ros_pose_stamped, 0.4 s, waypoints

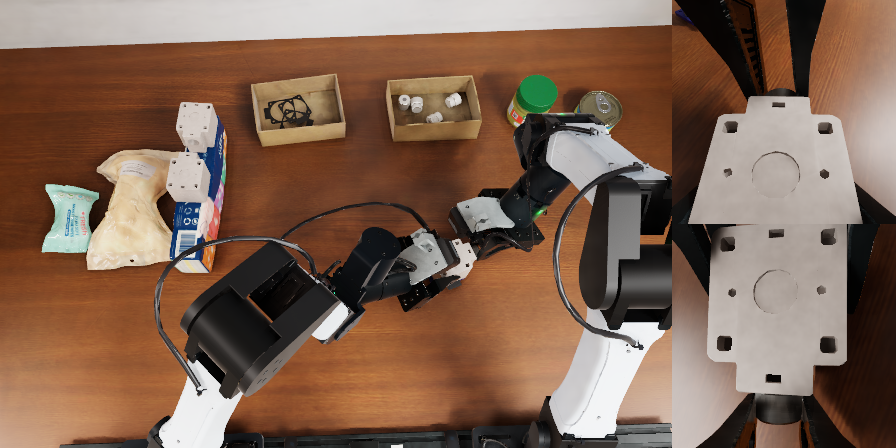R 302 -194 45, -32 40 -86, 93 32 -20, 21. L 282 -136 37, 30 -85 -43, -94 -34 2, 54. Camera 19 37 900, 36 0 -93, -3 -100 -1
right_pose: {position: {x: 0.3021, y: -0.1937, z: 0.0452}, orientation: {x: -0.579, y: -0.770, z: -0.068, w: 0.259}}
right_gripper: {position: 0.0208}
left_pose: {position: {x: 0.2823, y: -0.1365, z: 0.0367}, orientation: {x: 0.694, y: -0.483, z: 0.432, w: 0.313}}
left_gripper: {position: 0.0541}

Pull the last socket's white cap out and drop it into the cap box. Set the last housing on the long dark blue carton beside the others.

right_pose: {position: {x: 0.3075, y: -0.2071, z: 0.0461}, orientation: {x: -0.574, y: -0.778, z: -0.062, w: 0.248}}
right_gripper: {position: 0.0084}
left_pose: {position: {x: 0.2828, y: -0.1342, z: 0.0366}, orientation: {x: 0.695, y: -0.484, z: 0.433, w: 0.309}}
left_gripper: {position: 0.0402}
